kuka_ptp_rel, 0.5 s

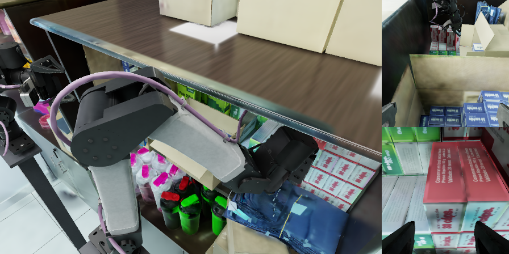R joints -37 94 45 23 -35 -15, 404 -500 173, 93 0 -36, 0 -100 -1, 52. L joints -27 29 9 20 42 90, 160 100 248, 34 -94 0, -1 0 -100, 88. Camera -81 -580 611, 58 50 -65, 64 -77 -1

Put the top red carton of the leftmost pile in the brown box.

R: PTP_REL {A1 1.17, A2 1.81, A3 1.80, A4 0.34, A5 1.04, A6 0.62}
R: GRIP(50.6)
L: GRIP(89.3)
